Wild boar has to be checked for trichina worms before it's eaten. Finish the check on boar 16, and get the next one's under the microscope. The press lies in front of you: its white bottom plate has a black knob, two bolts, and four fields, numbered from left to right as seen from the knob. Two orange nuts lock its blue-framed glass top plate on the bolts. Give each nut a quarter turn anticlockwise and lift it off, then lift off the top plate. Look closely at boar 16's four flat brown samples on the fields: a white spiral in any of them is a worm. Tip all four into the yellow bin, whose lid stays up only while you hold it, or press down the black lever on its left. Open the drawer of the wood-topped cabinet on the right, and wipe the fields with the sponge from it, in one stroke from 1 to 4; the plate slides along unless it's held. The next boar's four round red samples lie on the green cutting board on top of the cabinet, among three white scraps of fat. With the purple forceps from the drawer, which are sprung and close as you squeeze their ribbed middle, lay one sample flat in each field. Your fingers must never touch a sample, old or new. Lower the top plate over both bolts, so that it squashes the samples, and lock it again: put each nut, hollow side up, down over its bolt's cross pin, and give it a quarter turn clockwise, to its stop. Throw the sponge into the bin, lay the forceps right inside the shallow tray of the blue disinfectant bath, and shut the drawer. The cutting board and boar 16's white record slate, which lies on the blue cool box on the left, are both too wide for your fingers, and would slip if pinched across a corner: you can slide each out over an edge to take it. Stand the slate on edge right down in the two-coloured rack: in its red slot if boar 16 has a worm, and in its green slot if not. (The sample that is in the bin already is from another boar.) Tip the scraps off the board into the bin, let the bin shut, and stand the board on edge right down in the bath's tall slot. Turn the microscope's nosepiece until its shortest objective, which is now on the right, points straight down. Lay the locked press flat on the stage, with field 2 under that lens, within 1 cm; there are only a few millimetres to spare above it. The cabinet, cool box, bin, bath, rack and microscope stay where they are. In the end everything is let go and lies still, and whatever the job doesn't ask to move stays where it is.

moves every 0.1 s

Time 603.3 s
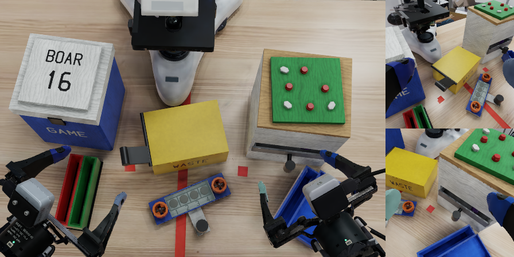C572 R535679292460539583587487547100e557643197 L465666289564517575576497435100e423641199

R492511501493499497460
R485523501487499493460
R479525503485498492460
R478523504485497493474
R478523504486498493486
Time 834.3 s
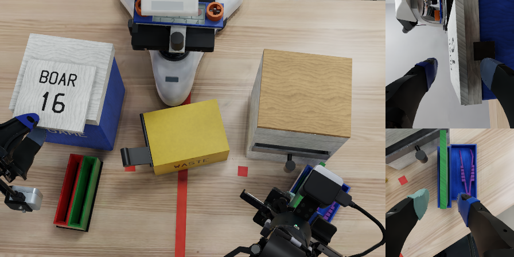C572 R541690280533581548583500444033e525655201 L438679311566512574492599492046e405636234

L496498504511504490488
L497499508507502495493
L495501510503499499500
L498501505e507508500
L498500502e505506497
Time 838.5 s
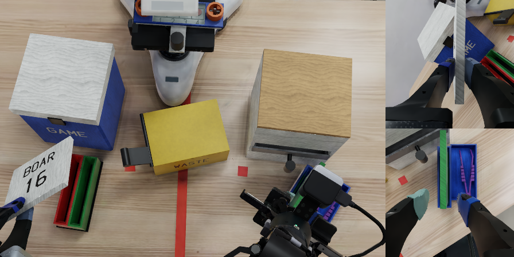C572 R541690280533581548583500444033e525655201 L438672279537531587552571453009e419623192

L506502506490489491492
L507504506489489491492
L508505506489489491493e513511495
L508505507489489491492e514515496
L508505508489488491493
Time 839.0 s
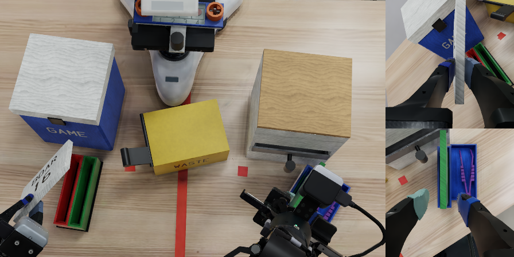C572 R541690280533581548583500444033e525655201 L440677281523547585571551452009e424627190

L508504509490489491492
L509504509490489491493
L508504509489489491492
L509504509489489491492
L508504509490489491492
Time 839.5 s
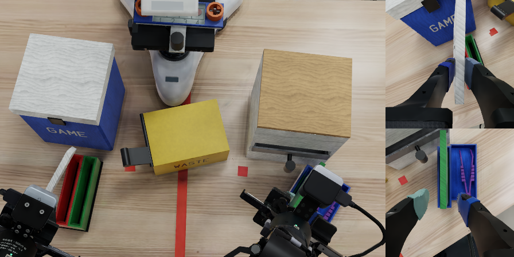C572 R541690280533581548583500444033e525655201 L443682283514564576587529460009e427636193

L508504509490489491493
L507504509490488491492
L508504509490488491492
L507504509490489491492
L505500508495494495492
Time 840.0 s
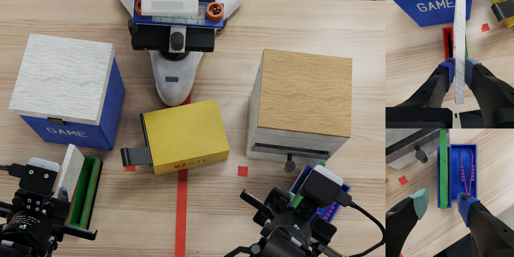C572 R541690280533581548583500444033e525655201 L446686286509577564596509475009e430647200

L502501506498496497492
L501506502497496497492
L501507502496496497492
L501507502496496497493
L501506503497496497492
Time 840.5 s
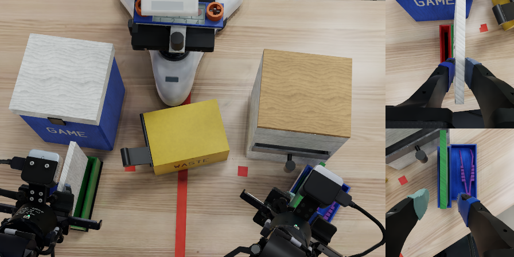C572 R541690280533581548583500444033e525655201 L447688287509580560598503481009e432651203

L501507502497496497492
L501504502498497498493
hold
hold
hold
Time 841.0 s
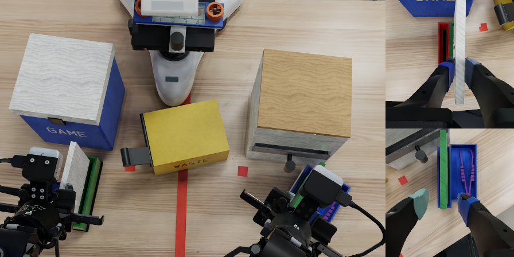C572 R541690280533581548583500444033e525655201 L447690287509581558599500484009e433652205

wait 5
L500503500
L500507501500501499493
L500508501
L499508500
L499507500
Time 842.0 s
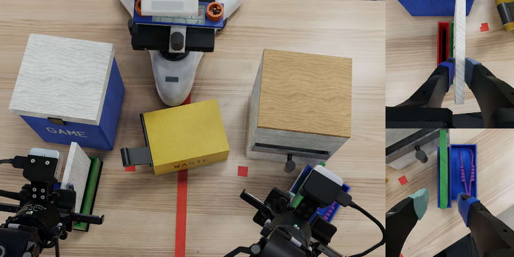C572 R541690280533581548583500444033e525655201 L447693288510581558599499484009e433652205

L501508498
L501510498
L500511498
L500513498
L500512498
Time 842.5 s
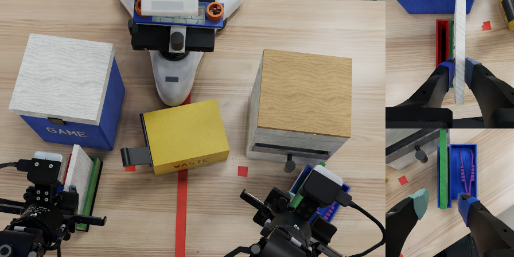C572 R541690280533581548583500444033e525655201 L447697288510581558599499484009e434653205

L501508498
L500506498
L500507499
L500509499
L501506498
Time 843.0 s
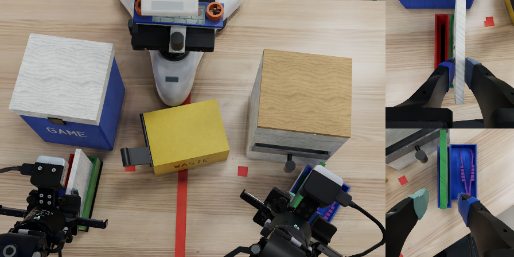C572 R541690280533581548583500444033e525655201 L447701287510581558599499484009e434653204

L501505499
L500505499
L500504499
L500502499
hold
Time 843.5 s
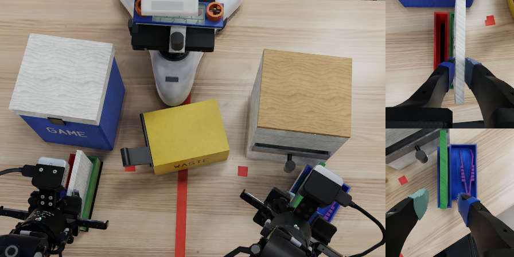C572 R541690280533581548583500444033e525655201 L447702287510581558599499484009e435653204

hold
L500501499500500500527
L500501499500500500526
L500501499500500500520
hold
hold
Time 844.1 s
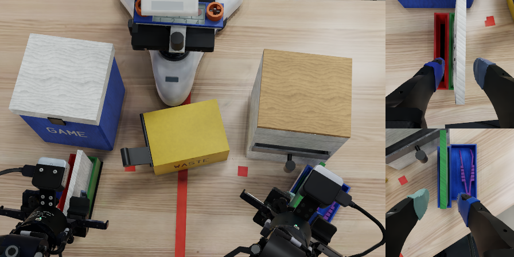C572 R541690280533581548583500444033e525655201 L447702287510581558599499484034e435653204

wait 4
L499487496
L499474492
L498466491
L497466491
L498479494
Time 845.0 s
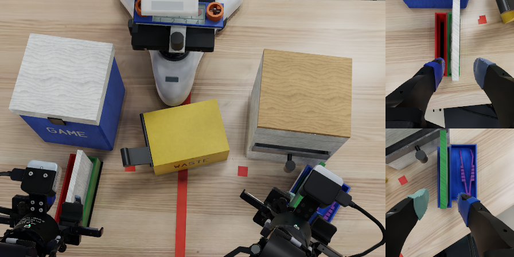C572 R541690280533581548583500444033e525655201 L447692283511581558599498484034e434649200

L499491499
L499498500
L499498500
L499498500
L499498500
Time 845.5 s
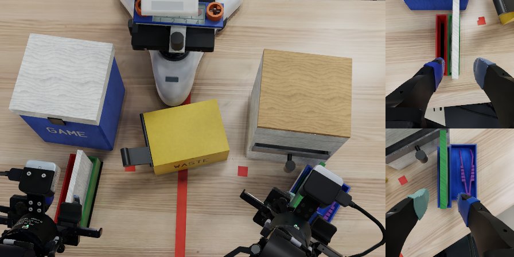C572 R541690280533581548583500444033e525655201 L447690283511581558599498484034e433649200

hold
hold
hold
hold
hold
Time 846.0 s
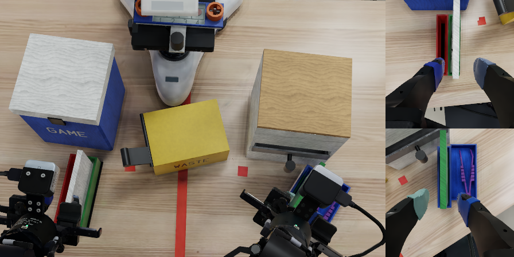C572 R541690280533581548583500444033e525655201 L447690283511581558599499484034e433649200

hold
hold
hold
hold
hold
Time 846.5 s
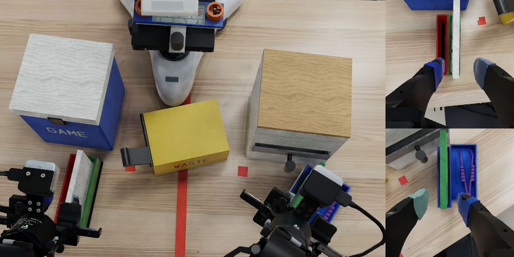C572 R541690280533581548583500444033e525655201 L447690283511581558599499484034e433649200

hold
hold
hold
hold
hold
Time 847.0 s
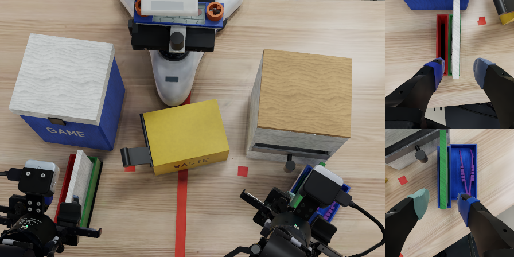C572 R541690280533581548583500444033e525655201 L447690283511581558599499484034e433649200

done
